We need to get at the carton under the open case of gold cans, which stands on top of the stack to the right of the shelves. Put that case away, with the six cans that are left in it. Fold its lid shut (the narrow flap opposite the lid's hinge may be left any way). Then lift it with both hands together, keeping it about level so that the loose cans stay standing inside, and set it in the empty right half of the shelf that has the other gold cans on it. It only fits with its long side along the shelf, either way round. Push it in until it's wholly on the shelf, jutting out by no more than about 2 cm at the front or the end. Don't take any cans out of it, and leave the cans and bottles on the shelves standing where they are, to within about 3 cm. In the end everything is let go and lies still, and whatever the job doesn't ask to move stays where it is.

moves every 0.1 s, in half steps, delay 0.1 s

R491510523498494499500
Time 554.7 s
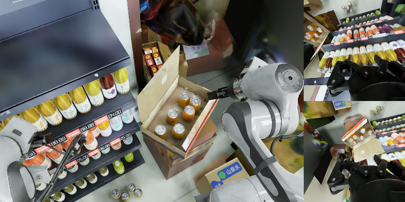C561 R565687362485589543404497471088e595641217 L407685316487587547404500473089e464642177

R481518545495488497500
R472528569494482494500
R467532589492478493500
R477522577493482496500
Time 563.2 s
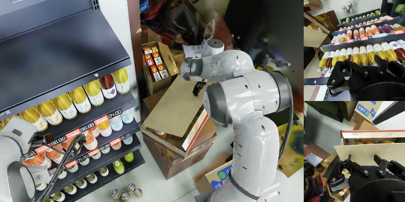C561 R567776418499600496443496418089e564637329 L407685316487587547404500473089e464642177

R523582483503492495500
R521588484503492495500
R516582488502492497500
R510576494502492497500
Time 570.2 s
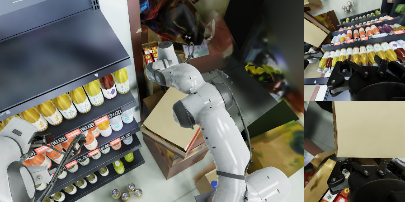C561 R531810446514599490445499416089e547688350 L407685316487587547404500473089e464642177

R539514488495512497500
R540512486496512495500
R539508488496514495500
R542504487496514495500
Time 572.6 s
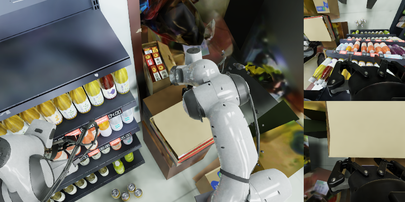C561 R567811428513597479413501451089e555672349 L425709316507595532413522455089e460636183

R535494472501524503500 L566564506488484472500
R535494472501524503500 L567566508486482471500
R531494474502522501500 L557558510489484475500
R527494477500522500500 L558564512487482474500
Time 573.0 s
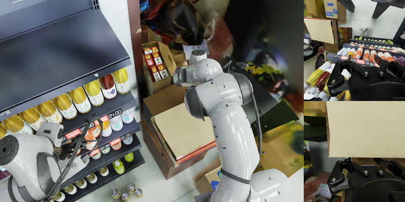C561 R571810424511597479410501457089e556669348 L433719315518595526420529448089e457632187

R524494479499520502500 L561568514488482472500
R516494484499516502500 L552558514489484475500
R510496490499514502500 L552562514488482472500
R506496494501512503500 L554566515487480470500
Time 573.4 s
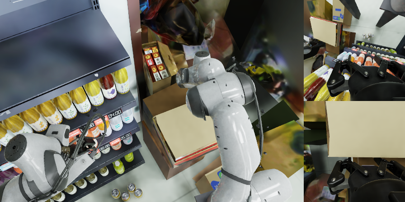C561 R574810421511597478408502461089e557667348 L441728316527594521428534440089e452627194

R504498498501512503500 L545554514489484475500
R503498506501510503500 L547562515487482474500
R501498514499510502500 L550566517485480470500
R501498514499510502500 L539552516488484477500
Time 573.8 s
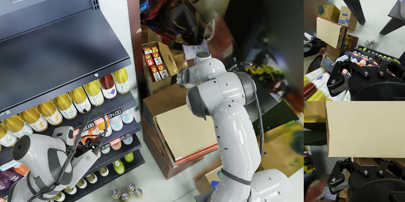C561 R574810421511597479408502462089e557666348 L448736317539590518438540432089e447621203

R504496525499510502500 L539560516486484476500e472466601
R505494535498512503500 L542566519486484471500e472468620
R514478547495516504500 L548572525487482467500
R521462560494520506500 L547582527484482468500
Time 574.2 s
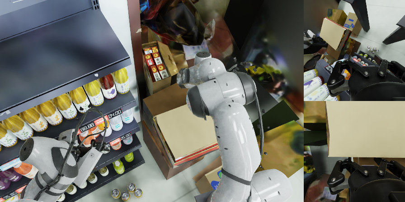C561 R575809421510597477407501463089e558666348 L455745317551585515452543424089e443617217

R532442569493526508500 L543584529483482469500
R537428572492532509500 L540586530482482471500
R526436568495528509500 L527568529487488479500
R525432561494534510500 L530566529486488476500
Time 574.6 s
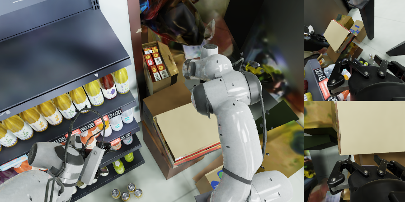C561 R582801425506596471404497472089e563666349 L462757318562578514467542416089e441615237

R527428553491538511500 L537564528486488471500
R519440548492534509500 L531552527491490476500
R530444540491538511500 L535562527489488475500
R535450536489544515500 L541570528489486471500
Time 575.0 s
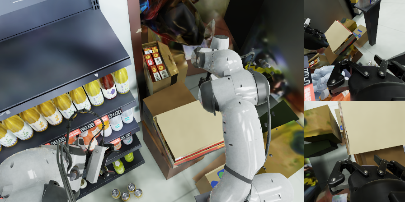C561 R588793426498594465401493485089e570666350 L466765320570570513478539411089e442618256

R542462524487550515500 L548578530487484467500
R549476519484552516500 L549590528485482466500
R551490516484552516500 L549596528483482465500
R549502515484552516500 L550598529484482463500
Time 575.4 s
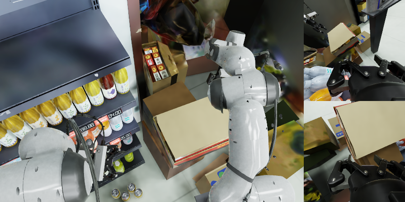C561 R597787422484589458401486509089e578667351 L474774322580559515493533406089e444626275

R548506514484552516500 L549598531484482463500
R547506515482552515500 L548598532486480464500
R547506515482552515500 L550596533488480465500
R546504517484552516500 L553592535488480465500
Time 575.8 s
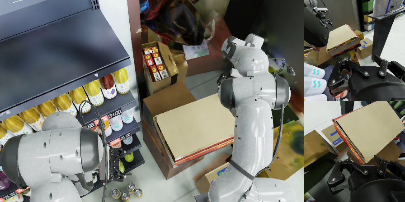C561 R607788417467583454408482534089e589672351 L482787324587545518508523403089e444640295

R539514516484552516500 L554590538488482468500
R532522516483552518500 L555586541490482469500
R521540516481552517500 L557584545491484472500
R512556516481552517500 L558582547490484473500
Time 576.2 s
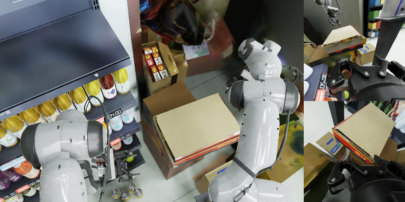C561 R614790412451575456420481557089e598678351 L490799327591534523519515403089e443657307

R500546523489538512500 L543558538495488481500
R491558523489536512500 L543554541494488483500
R483564522488538514500 L543552546494488483500
R482552527490532510500 L536540542495490485500e486566520
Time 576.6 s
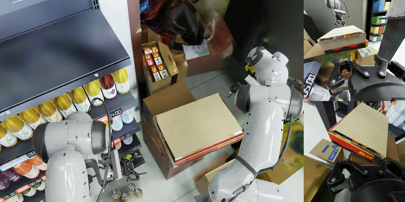C561 R615799408439569460433482572089e605685351 L497809331593527526524509403089e442671313

R484564523489536512500 L540546544495490485500
R488572521489540512500 L543550546493488484500
R489560526491534511500 L536544542494490487500
R491570523490538510500 L539546541495490485500
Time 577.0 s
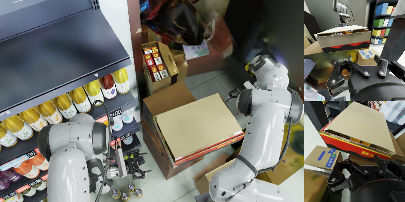C561 R613808404430563465445485582089e609692350 L502815335593522528528505404089e441680316

R492574526490540510500 L537544540496490486500
R492568530491536508500 L534536538495490488500
R494564531492534509500 L528534535497492489500
R496558535493530508500 L525528533496492491500
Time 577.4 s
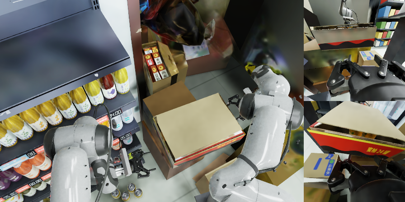C561 R612818401423557471458490590089e612699348 L508821338594519530530502405089e442689317

R498550536496528507500 L521522531496492491500
R499544538497526505500 L519518527498494492500
R500536539498524503500 L516516525498494492500
R502530540499520502500 L514514524498494492500
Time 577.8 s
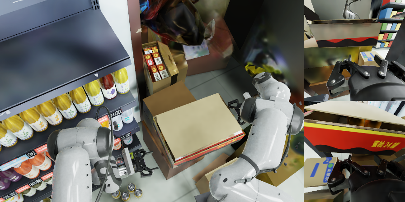C561 R611824400419553476467492594089e615704347 L510825340594517531532499405089e442694317

R502526540501518503500 L515512522499494495500
R502524540501518503500 L513510521499494495500
R502526540501518503500 L513510521499494495500
R503526539501518503500 L513510521499494495500
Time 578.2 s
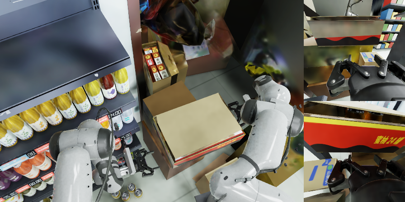C561 R611827399418552479471494596089e616707346 L512827342593515532533498406089e443697317

R502522540501516503500 L511506518499496495500
R504516541502514501500 L507504516499496495500
R505510544502512501500 L505500515
R505508544504510500500 L504498514
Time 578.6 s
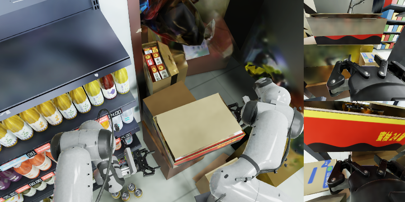C561 R611828398417552480474495596089e616708346 L513828343593514533533497406089e443699317

R504506546504510500500 L505496512
R505506544503510502500 L503494511
R507506541504508500500 L501496510
R510502536505504499500 L501498505
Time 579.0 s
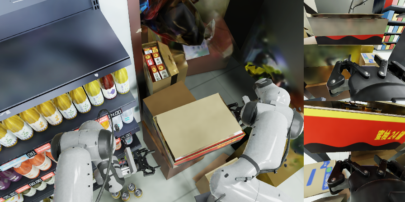C561 R610830400415550483478496597089e617710345 L513828344593513534534497406089e443699317

R512494532505502499500
R511486529505498499500
R508484523
R503486511
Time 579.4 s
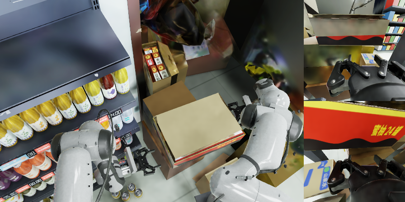C561 R611830404416552485479494598089e617713344 L513828344593513534535496406089e443699317

R500492500
R498498492
R497502489
R499502490
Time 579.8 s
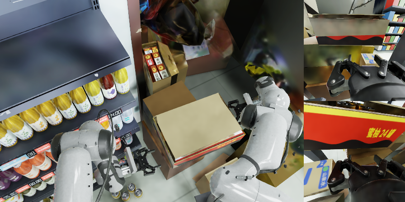C561 R611829405415551485478493597089e617713344 L513828344593513534535496406089e443699317

R501500494
R503498495
R502498497
R502498497
R502498497
R502498497
R502498497
R502498497
R502498497
hold
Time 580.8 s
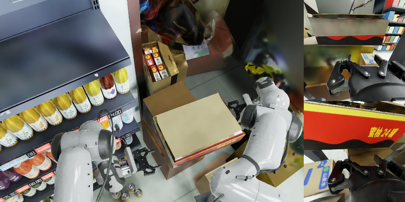C561 R611830404415551484478493597089e617714344 L513828344593513534535496406089e443699317

hold
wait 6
R490502497 L508500502
R482506494500498504500 L518500506
R469508494498498508500 L532500509499498502500
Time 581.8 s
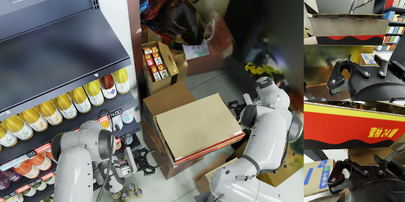C561 R611829404415551484478494597089e617714344 L514828344593513534535497406089e444699317

R457512494497496510500 L545500510
R452518495496496511500 L554502510499498502500
R450522494496496511500 L554506510501498503500
R453520494496498511500 L551508511
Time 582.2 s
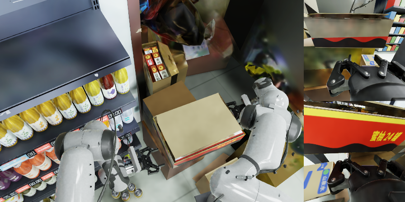C561 R605829402413546481476494597089e616715344 L520827346593512535536496407089e446699317

R458516497497500510500 L548510514
R462512499497500510500 L543510513500498504500
R462508499497500510500 L542512515
R464508498498502508500 L539510516
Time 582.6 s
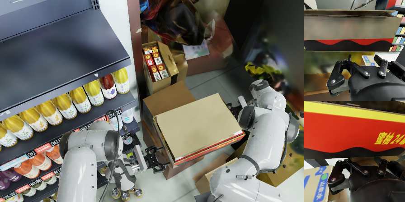C561 R600829400411541479475495597089e616716344 L527826348592512536537496407089e450700317

R469510498496502507500 L538510515
R475510499497502505500e504512493 L533510514
R482510503 L527512513
R487506506 L517508510
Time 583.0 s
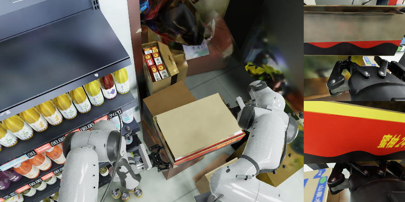C561 R597830398410538478474495596089e615717344 L532826350592513536537497407089e452700317

R492502509499506502500 L510506506
R492500509 L504502505
R492496509 L502500504
R492492509 L502496504
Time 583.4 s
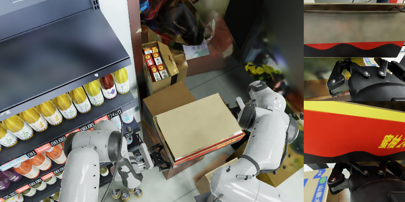C561 R597829398410538478474494596089e616717344 L533826350592512536537497407089e453700317

R492488509 L502492504
R492486509 L501490503
R491484508 L500488504
R491480508 L498486503
R491478508 L498482503
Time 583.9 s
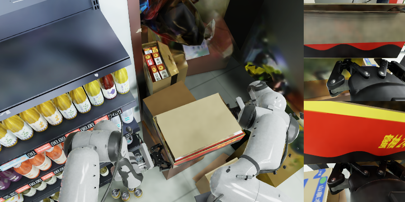C561 R597829398410539479475495597089e616716344 L534826350592512536537497407089e453700317

R491474508 L499480502
R490472510 L497480501
R490470510 L498478499
R488466509 L498476499
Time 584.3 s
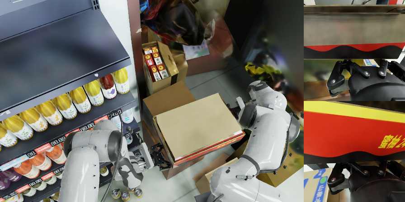C561 R598829398410539479475495597089e616714344 L534825350592512536537498407089e453699317

R488464509 L498472499
R487462511 L498468499
R487460511497502505500 L500464500
R487458511497502505500e511470502 L500460500
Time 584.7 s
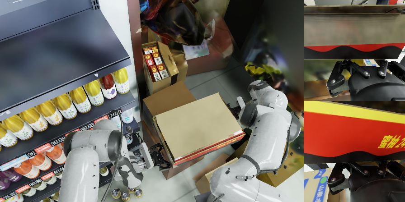C561 R598828398410539479475494597089e616713345 L533825350592513536537497407089e453699317

R485452510496502507500 L502452501
R484444512497504510500 L501442503500498500500
R484434512496506511500 L502428504
R486422513497506512500 L505414507504500500500
